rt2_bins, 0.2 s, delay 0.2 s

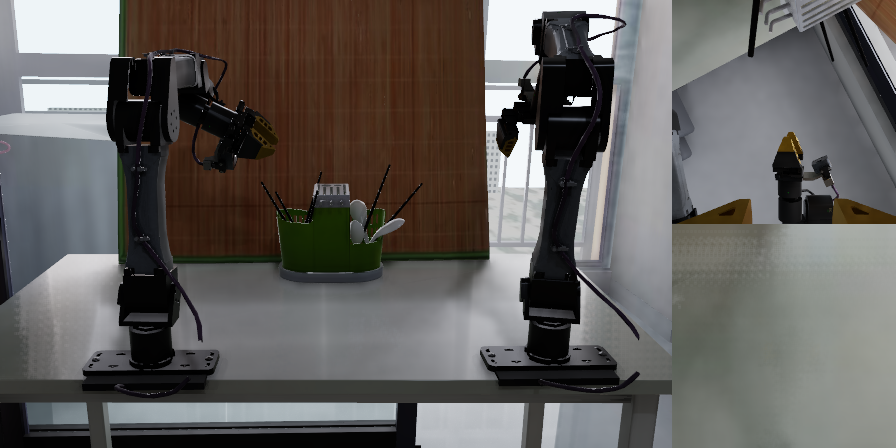R 272 -354 296, 44 2 -90, 0 -100 -2, 93. L 327 144 303, 10 -89 -44, 89 -12 44, 27. Camera -950 37 483, 97 -1 -26, -2 -100 0

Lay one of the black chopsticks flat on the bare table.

0 128 128 128 128 128 128 0 134 141 115 128 132 138 178
